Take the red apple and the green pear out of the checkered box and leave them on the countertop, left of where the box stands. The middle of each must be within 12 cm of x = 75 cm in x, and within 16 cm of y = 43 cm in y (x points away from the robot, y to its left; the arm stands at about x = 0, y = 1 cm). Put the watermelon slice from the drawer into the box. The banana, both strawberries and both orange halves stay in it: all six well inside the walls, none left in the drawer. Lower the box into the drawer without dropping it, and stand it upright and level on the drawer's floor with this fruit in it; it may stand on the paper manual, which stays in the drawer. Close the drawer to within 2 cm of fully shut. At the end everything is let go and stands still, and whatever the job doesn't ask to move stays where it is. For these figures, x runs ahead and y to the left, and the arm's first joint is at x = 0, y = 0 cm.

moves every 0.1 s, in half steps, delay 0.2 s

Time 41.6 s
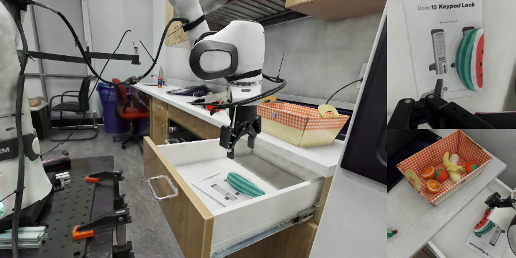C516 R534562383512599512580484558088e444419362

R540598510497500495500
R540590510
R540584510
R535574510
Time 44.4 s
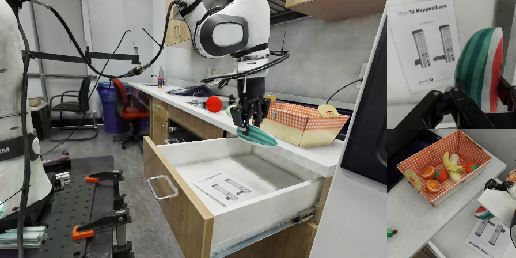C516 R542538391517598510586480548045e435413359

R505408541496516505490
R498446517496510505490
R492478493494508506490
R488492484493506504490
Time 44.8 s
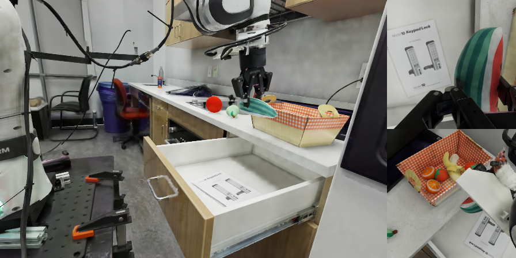C516 R544522401517598510588480543045e431411357

R488496484493506504490
R488496486495506503490
R489494493497504502490
R491492496
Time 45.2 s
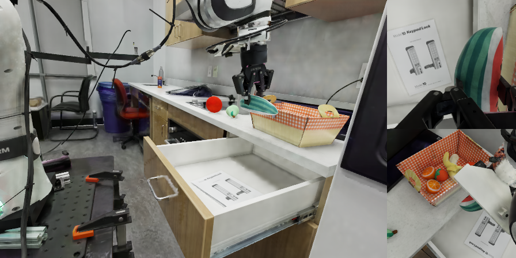C516 R544522399516598508589482541045e430411357

R493492499
R495494498
R496496500
hold
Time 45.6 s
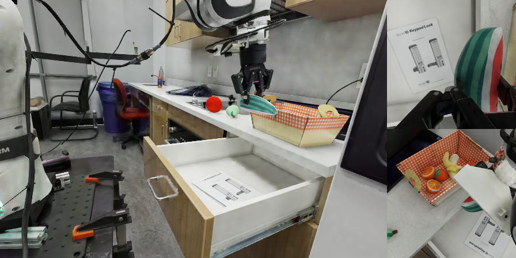C516 R543521399516598507590483540045e430410357

hold
R497502499
R497502499
R497502499
R497502499
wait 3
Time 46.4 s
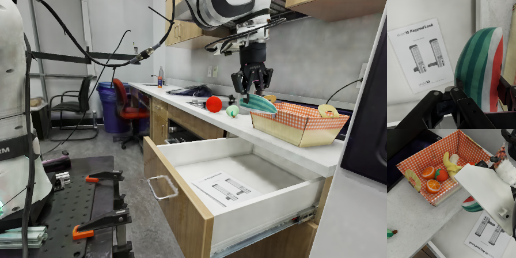C516 R543521399516599507590483540044e430410357

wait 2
R519490517
R538482534
R559472552500502500490
R578470564
R589474572499506503490
R576490561499506503490
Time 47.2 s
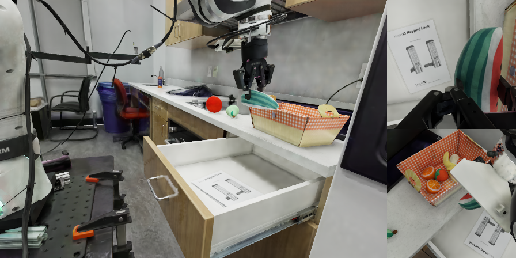C516 R546516403517598507589481541044e431411358

R583502557499506503490
R591508554500506504490
R602506557500506504490
R587508547500504504490
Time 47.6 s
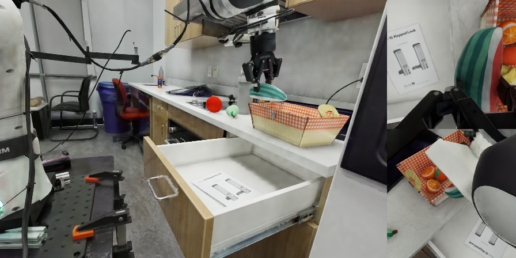C516 R555512410518598507590481539044e436415364

R592518549
R596524551502504503490
R607528554502504503490
R587530545
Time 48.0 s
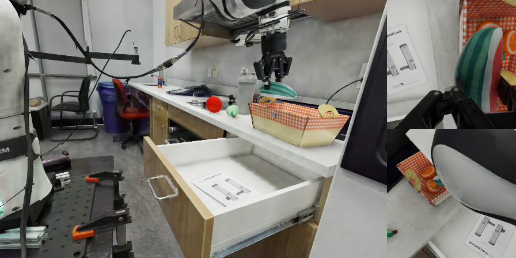C516 R566511414518598505591482538044e444422370

R577556546
R566578548503502505490
R558592550503502505490
R547580542505502504490
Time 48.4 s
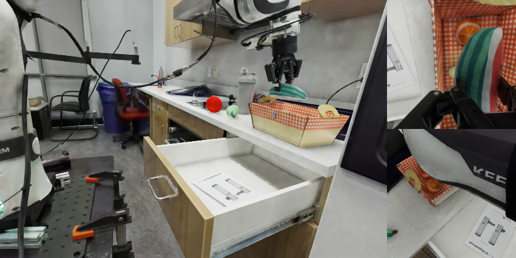C516 R575514418518598505591482537044e452431374

R537578537505502504490
R528570533505502504490
R522564531506502503490
R519560530506500503490
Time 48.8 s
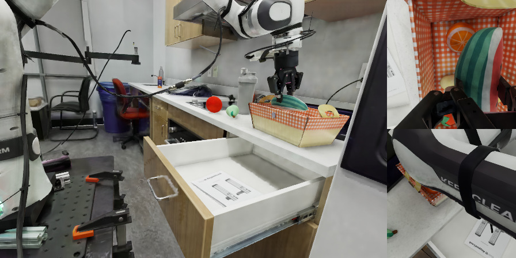C516 R579523421517598503591483537044e457438378

R519556529508500502490
R519552526507500501490
R521548525507500501490
R518546524507502501490
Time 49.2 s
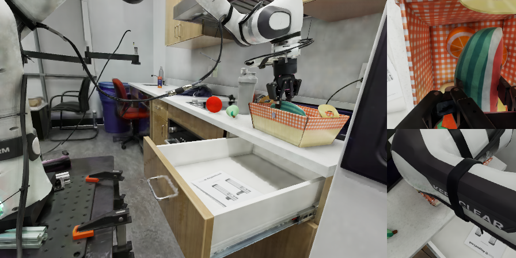C516 R580528423516599503592484537044e459441379

R518544524509502500490
R518542524509502500490
R517540522509500500526
R516538521507500501526
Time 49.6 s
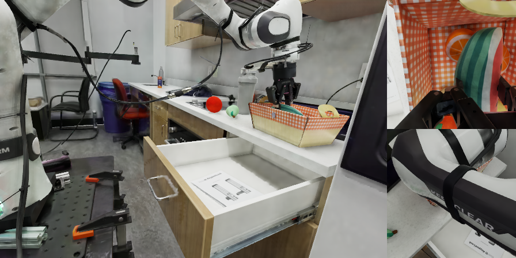C516 R580531424516599503592484537044e459443379

R515534519507500501526
R515530519507500501520
R515528519507500501512
R515528519507500501500
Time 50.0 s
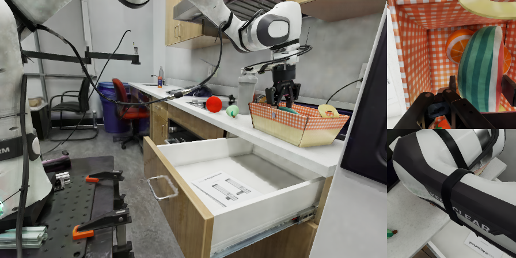C516 R580532424516599503592484537067e460443380

R515528519507500501500
R515526514507500501500
R512518509
R507508505
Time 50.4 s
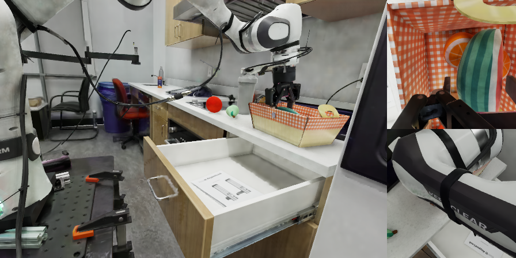C516 R581535426516599505592483536071e461445380

hold
R499494503
R496494500
R495498498
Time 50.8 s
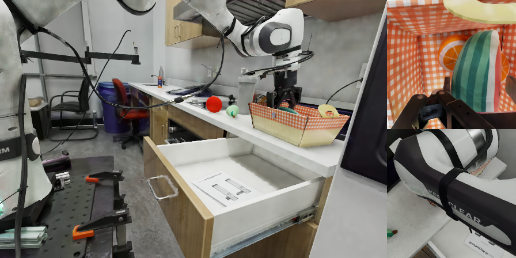C516 R583536426516598506592483536071e462447380

R494500497
R494500497
R494500497
R494500497
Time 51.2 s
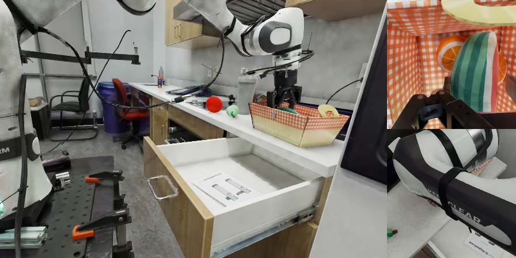C516 R583536426516598507592482536071e462447380

R494500497
R494500497
R494500497
R494500497
R494500497
R494498497
R495498498
R495496498
R496496500
R497496499
